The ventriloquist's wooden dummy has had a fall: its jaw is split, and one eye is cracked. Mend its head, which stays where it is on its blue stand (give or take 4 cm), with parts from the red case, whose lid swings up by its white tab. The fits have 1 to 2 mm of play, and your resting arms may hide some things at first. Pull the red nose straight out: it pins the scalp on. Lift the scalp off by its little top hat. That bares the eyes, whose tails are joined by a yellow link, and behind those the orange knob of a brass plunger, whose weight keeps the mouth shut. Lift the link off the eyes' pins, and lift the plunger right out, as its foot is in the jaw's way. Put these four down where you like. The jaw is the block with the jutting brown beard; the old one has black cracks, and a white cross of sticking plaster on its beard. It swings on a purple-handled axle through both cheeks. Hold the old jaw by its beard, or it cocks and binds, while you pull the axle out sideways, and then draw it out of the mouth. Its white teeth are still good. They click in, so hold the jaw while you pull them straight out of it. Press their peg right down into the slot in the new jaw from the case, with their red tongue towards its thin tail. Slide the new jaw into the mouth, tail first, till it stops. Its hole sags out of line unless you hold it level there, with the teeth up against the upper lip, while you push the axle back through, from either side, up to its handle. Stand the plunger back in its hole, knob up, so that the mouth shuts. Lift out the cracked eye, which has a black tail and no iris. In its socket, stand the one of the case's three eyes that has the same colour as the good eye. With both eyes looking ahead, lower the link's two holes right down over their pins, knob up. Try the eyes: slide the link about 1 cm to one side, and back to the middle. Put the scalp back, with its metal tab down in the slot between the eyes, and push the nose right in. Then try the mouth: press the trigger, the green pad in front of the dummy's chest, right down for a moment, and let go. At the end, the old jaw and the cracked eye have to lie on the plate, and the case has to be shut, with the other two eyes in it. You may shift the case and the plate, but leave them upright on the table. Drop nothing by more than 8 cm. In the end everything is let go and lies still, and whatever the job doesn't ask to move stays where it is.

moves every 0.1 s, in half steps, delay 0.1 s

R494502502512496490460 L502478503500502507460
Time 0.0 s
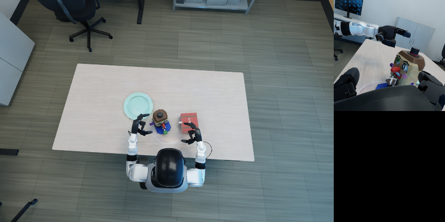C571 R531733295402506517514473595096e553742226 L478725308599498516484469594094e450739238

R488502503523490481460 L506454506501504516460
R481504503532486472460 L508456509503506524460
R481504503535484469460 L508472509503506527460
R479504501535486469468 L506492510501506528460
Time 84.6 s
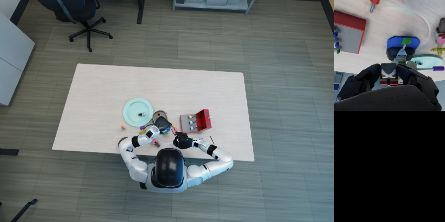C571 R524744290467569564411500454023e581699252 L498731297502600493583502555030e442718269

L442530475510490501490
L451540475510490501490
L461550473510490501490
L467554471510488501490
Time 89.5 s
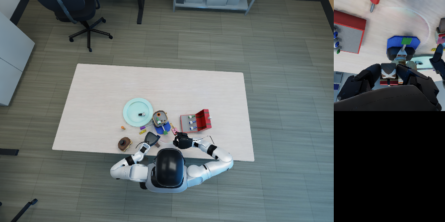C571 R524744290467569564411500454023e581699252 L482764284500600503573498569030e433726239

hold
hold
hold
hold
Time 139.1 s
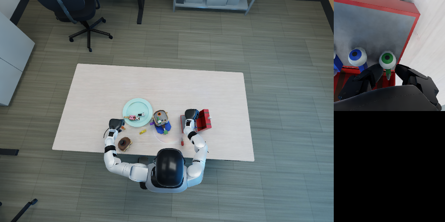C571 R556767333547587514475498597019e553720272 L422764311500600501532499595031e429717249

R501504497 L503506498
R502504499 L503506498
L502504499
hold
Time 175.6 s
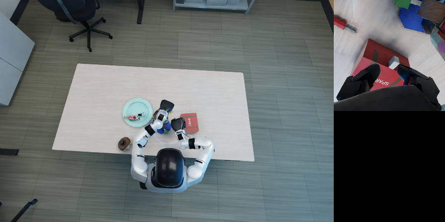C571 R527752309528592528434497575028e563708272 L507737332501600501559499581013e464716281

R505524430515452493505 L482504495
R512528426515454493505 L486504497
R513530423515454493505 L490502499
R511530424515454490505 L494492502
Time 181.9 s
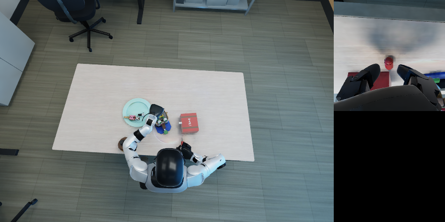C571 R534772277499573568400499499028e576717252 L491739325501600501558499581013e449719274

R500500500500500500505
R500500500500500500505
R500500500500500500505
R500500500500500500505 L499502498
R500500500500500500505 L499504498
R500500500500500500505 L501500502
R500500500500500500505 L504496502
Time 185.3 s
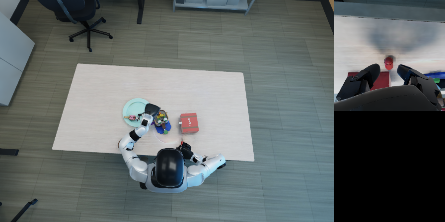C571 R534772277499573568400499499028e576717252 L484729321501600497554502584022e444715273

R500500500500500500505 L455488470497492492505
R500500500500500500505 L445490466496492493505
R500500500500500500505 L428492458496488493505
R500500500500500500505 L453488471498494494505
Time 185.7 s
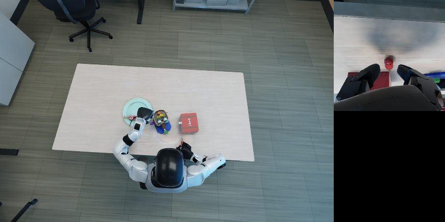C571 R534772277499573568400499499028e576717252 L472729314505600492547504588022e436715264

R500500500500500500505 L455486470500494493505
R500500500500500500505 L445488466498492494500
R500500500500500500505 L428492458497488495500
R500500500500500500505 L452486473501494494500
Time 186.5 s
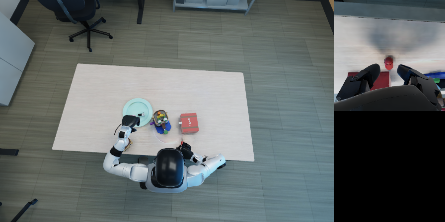C571 R534772277499573568400499499028e576717252 L452729301512598487538508592023e426713245

R500500500500500500505 L449486476501492497500
R500500500500500500505 L442494468497492495500
R500500500500500500505 L425500457494488494500
R500500500500500500505 L446494471497492495500
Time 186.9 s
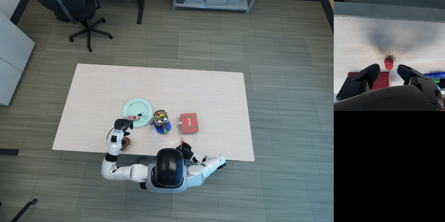C571 R534772277499573568400499499028e576717252 L443729296515598486533509594023e426713237

R500500500500500500505 L450506473498492497500
R500500500500500500505 L447524469495490496500
R500500500500500500505 L436540463492488495500
R500500500500500500505 L453524475496492498500
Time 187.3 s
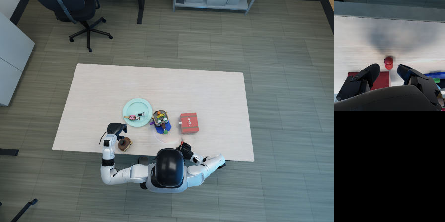C571 R534772277499573568400499499028e576717252 L434733291519597484528510595023e427715231

R500500500500500500505 L464536480496494498500
R500500500500500500505 L468554483496492498500
R500500500500500500505 L465570479493490497500
R500500500500500500505 L474556481493494500500
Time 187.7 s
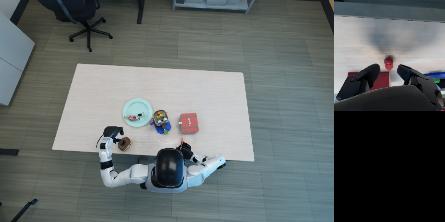C571 R534772277499573568400499499028e576717252 L428740288522596485524510597023e428717228

R500500500500500500505 L480548484494496499500
R500500500500500500505 L484544486494496499500
R500500500500500500505 L484544486494496499500
R500500500500500500505 L486534490
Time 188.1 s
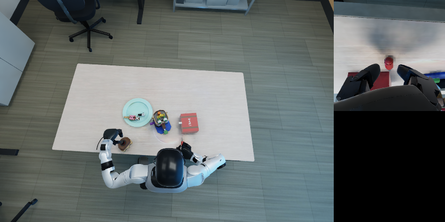C571 R534772277499573568400499499028e576717252 L426748287523596483522512597023e429719227

R500500500500500500505 L489528490497498499500
R500500500500500500505 L491522489
R500500500500500500505 L492520491497496499500
R500500500500500500505 L492518491
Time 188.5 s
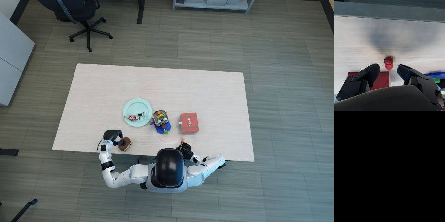C571 R534772277499573568400499499028e576717252 L425752286523596483521512597023e430720227

R500500500500500500505 L492518491
R500500500500500500505 L492516491496498498500
R500500500500500500505 L493512493
R500500500500500500505 L496506493
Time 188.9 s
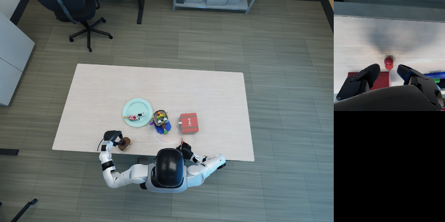C571 R534772277499573568400499499028e576717252 L424755286523596483520513597023e430721227

R500500500500500500505 L496502493
R500500500500500500505 L497500495
R500500500500500500505 L497500495
R500500500500500500505 L497500495
R500500500500500500505 L497500495
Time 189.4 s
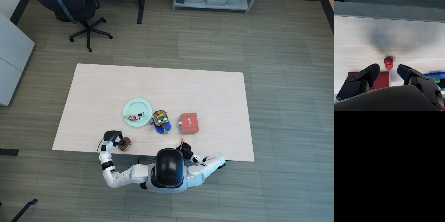C571 R534772277499573568400499499028e576717252 L424756285524595482520513597023e430721227

R500500500500500500505 L498498497
R500500500500500500505
R500500500500500500505
R500500500500500500505
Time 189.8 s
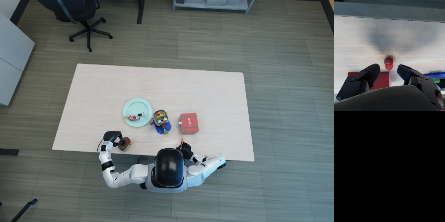C571 R534772277499573568400499499028e576717253 L423756285524595481520514597023e430720227

R500512514500496500505 L500500500501500502524
R500522526500494500505 L500500500501500502524
R500526531502494499505 L500498500501500502520
R502516522502498499505 L501510497498500501513
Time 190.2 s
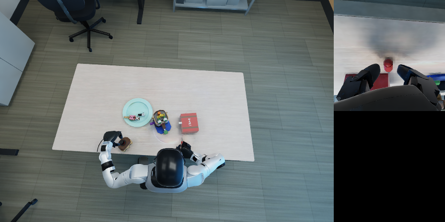C571 R534775280497573568400499496028e575718253 L423756285524595482520514597037e430720227

R501508513502500499505 L504518495498500501510
R502506506500500500505 L505524492498500501508
R499504506501500502505 L505526492500500500506
R500504504500500500505 L503524493500500500506
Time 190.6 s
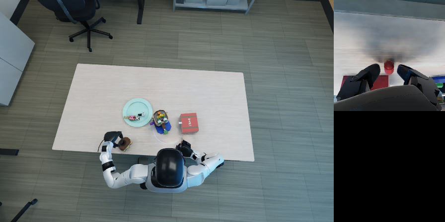C571 R535776281497573568400499496028e574718254 L424758284523596482519513597041e431721226

R499504506500500500505 L505524492497500499505
R499504506502500499505 L505522492497500499505
R499504506502500499505 L506520494497500499505
R500502504502500499505 L504514495497500499505
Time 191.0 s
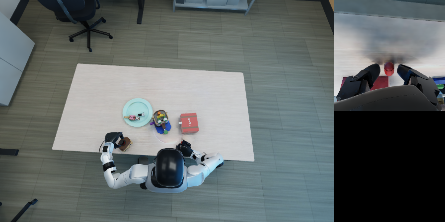C571 R534777281497573568400499496028e574719254 L424761284523596482519513597042e431722226

R500500504503500501505 L502508496497502499505
R500500504501500502505 L502506499500502500505
R500500504501500502505 L502506499500502500505
R499500503500500500505
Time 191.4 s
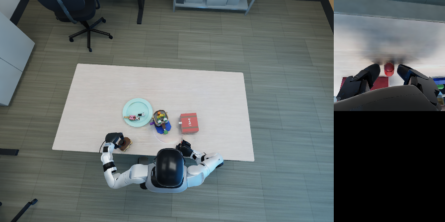C571 R535777282496573568400499496028e574719254 L424761283523596482520513597042e432722226

R499500503500500500505 L502504499
R498500501500500500505
R498500501500500500505
R500500500500500500505
R501500502502500499505
R501498502502500499505
R500498500500500500469 L500500500500498500460
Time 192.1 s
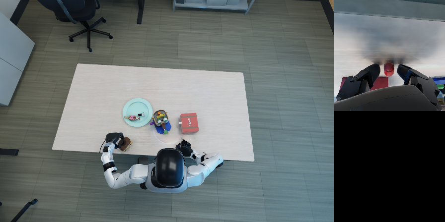C571 R534777282497573568400499496028e574719254 L424762283523596482520514597042e432722226

R500500500500500500469 L500500500500498500460
R499500498500500500480 L500500500500500500467
R500500500500500500489 L500498500500500500479
R499500498500500500489 L500498500500500500479
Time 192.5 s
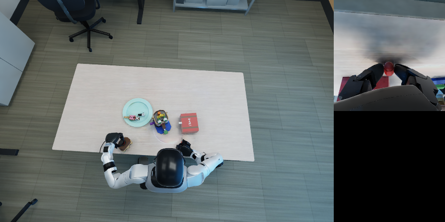C571 R535777282497573569400499496016e574719254 L424762283523595481519514597026e432722226

R499500498500500500489 L500498500500500500479
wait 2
R499486498 L508470505501502502490
R499474498 L517442508503506501490
R500464500 L524420515506508501490
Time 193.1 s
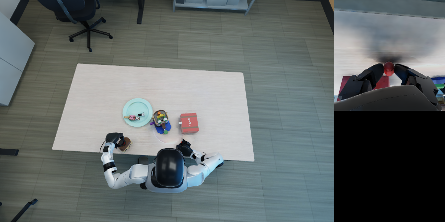C571 R535775282497573569400499497016e575718254 L426758283522596481521515597026e431722226

R499476498 L517440513506504501490
R496476498 L517440513506504501490
R496472498 L517434513503504501490
R497462499 L522418517504506502490
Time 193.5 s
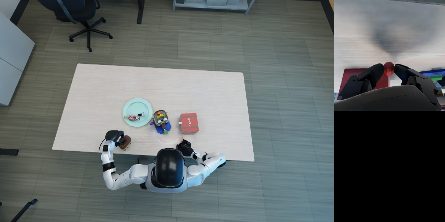C571 R535770282498572569400500497016e576714254 L429747286520596482524513596026e430719225

R496476498498496501490 L516442511
R492478498 L519442512506504501490
R488474500498494501490 L520434513506504501490
R487466501 L525418517506506501490
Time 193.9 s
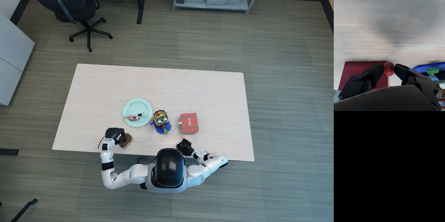C571 R534766283496572569400499496016e578710255 L432738287519597482526512596026e428717227

R490478499 L517442513504504500490
R486480500500494500490 L524448515504504500490
R483478504500492500490 L532446520506506501490
R478470507500490500490 L542432528507508503490
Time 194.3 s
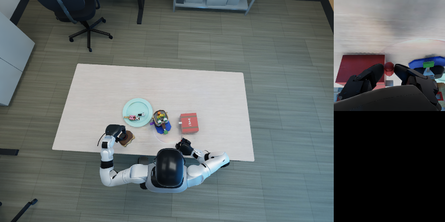C571 R532760283494572569400499492016e578707255 L437726290516597485531510594026e426713231

R485482502498494501490 L526454519
R481484503498492501490 L533466522503504501490
R475484506500492500490 L544470529504506502490
R469480510500488500490 L560460538506510506490
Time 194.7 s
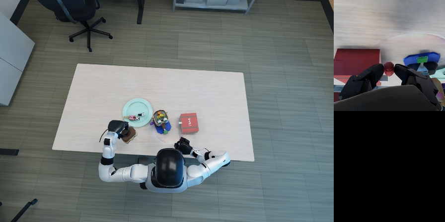C571 R529757284491572569401499488016e578704256 L444718295513598487536507593026e424708238

R477486508500492500490 L539476525503506501490
R475488509500492500490 L540490526503504501490
R473488510500492500490 L549494535503506501490
R464482514501488502490e493498512 L563490547506508506490
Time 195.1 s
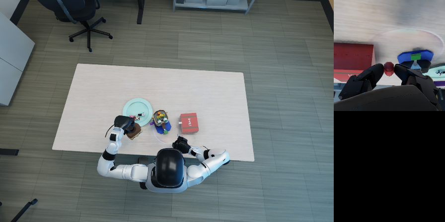C571 R524755286488572568402500482016e577703258 L453713300510599491542504591026e424702245

R476486511501492502490e498500504 L539500532
R474486512501492502490 L538510530498502501490e509468537
R471484514501490502490 L547510537501504502490
R465482515501488502490 L561504547505506504490
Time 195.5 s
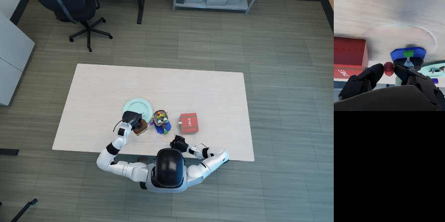C571 R520754287483572567403500476016e576703260 L464711306509599493548502588026e426697254

R475486513501492502490 L537516531
R477488512501494502490 L531516535500500507490
R475486516501492502490 L540506544504502507490
R466482521503490501490 L560496554509506506490
